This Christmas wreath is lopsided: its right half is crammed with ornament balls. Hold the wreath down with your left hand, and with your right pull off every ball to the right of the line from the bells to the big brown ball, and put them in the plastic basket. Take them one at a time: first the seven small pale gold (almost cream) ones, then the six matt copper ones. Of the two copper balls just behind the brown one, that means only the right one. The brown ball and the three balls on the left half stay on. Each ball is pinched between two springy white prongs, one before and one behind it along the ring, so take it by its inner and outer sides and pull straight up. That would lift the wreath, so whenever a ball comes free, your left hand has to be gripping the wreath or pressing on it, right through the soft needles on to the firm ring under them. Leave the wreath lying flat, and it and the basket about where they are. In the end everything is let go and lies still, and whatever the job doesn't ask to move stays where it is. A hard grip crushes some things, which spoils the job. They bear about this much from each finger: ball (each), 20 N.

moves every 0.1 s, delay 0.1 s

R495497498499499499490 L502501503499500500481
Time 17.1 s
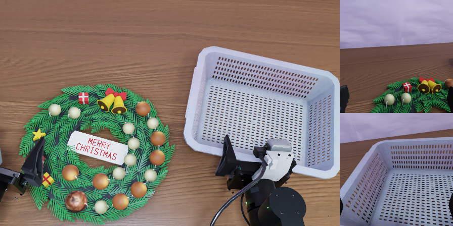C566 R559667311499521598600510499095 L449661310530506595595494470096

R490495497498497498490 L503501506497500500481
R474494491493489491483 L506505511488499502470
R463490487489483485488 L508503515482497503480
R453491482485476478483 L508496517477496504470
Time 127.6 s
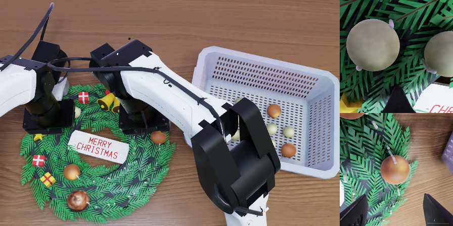C566 R512689322529596496596471501050 L460704326511599496599489504000

R502505502502499497500 L497513498
R503504500501499497500 L497513498
R504504500501499496500 L497513498
R504503500501499496500 L496513498
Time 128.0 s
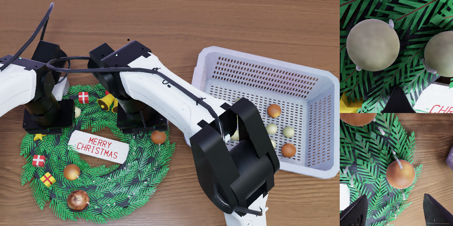C566 R512690323528596497596472500050 L460704326511599496599489504000

R504503499501499497500 L496513498
R503502499 L497513498
R502501500 L497513498
R501499501 L497513498
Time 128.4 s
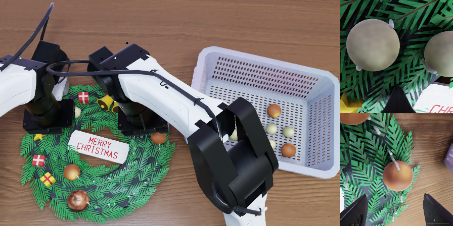C566 R513691323530595498595470501050 L460704326511599496599489504000

L496513498
L496513498
L497513498
L497513498
L497513498
L496513498
R499498500 L496513498
R499498500 L496513498
R501504500 L497513498
R503510500 L497513498
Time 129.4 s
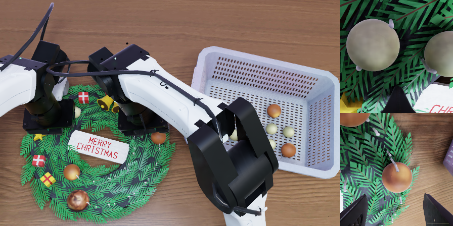C566 R513691323531595498595469501050 L460704326511599496599489504000

R506520500 L497513498
R508526502 L497513498
R508525504 L496513498
R506523506 L496513498
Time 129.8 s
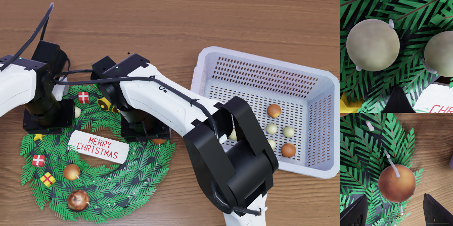C566 R515698320532595497595468501050 L460704326511599496599489504000

R504516508502500501495 L496513498
R503512508501499501495 L497513498
R502508506501499500494 L497513498
R504507504500500500494 L497512498
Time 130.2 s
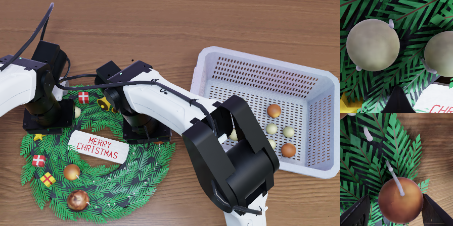C566 R515701322530595499595470501045 L460704326511599496599489504000

R504506503499500499494 L497513498
R502506503499500500494 L497513498
R501505503499500500494 L496513498
R501505503499500500494 L496513498
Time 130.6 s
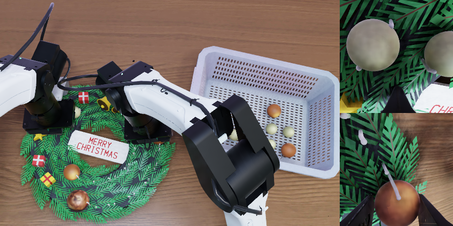C566 R516701322531595499595469501038 L460704326511599496599489504000

R500505502499500501494 L497513498
R500505502499500501495 L497513498
R500505502499500501495 L497513498
R500500500499500501507 L496513498
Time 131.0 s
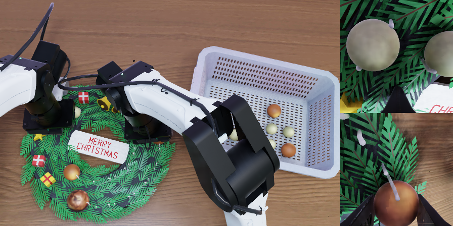C566 R516701322531595499595469501036 L460704326511599496599489504000

R499495498 L496513498
R498482498 L497513498
R497469499 L497513498
R493449500500499501500 L497513498
